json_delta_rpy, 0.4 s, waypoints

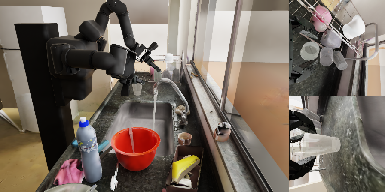R 314 208 205, 23 84 -50, -97 26 0, 70. L 459 380 256, 56 47 -68, 50 -85 -18, 68. Camera 488 -1135 662, -9 92 -38, 100 9 0

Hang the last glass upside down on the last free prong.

{"right": {"position": {"x": 0.1, "y": -10.6, "z": 33.5}, "rotation": {"roll": 3.1, "pitch": 4.0, "yaw": -1.2}, "grip": 0.34}, "left": {"position": {"x": -12.0, "y": -17.1, "z": 31.1}, "rotation": {"roll": 0.0, "pitch": 0.0, "yaw": 0.1}, "grip": 0.73}}
